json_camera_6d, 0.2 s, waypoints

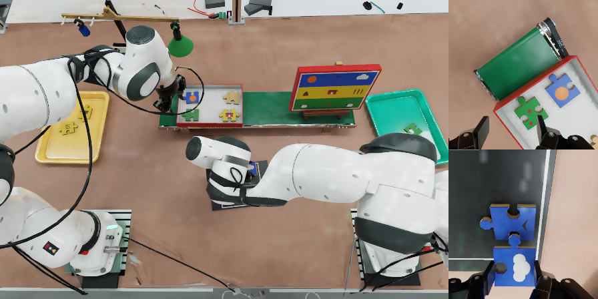R 100 76 1024, 53 23 82, -10 -94 33, 51. L -176 -164 968, 6 31 95, 58 -79 22, 62. Camera 1042, -3 -32 -95
{"right": {"position": [0.100, 0.076, 1.024], "rotation": [-0.844, 0.256, 0.471, -0.102, -0.939, 0.327], "gripper": 0.051}, "left": {"position": [-0.176, -0.164, 0.968], "rotation": [-0.815, -0.532, 0.230, 0.576, -0.786, 0.223], "gripper": 0.062}}

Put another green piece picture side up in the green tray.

{"right": {"position": [0.105, 0.076, 1.021], "rotation": [-0.844, 0.257, 0.470, -0.105, -0.940, 0.325], "gripper": 0.011}, "left": {"position": [-0.136, -0.183, 0.980], "rotation": [-0.875, -0.448, 0.184, 0.483, -0.834, 0.265], "gripper": 0.061}}
